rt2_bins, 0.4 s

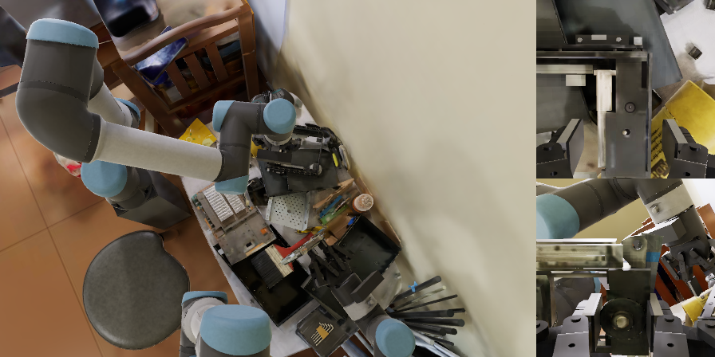R 402 -138 248, -16 99 0, 85 14 -50, 28. L 453 165 101, -2 1 -100, -81 59 2, 51. Camera 281 -114 1318, 9 17 -98, 89 -46 0

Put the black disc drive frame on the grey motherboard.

0 128 128 128 128 128 128 255 127 128 115 128 128 128 102
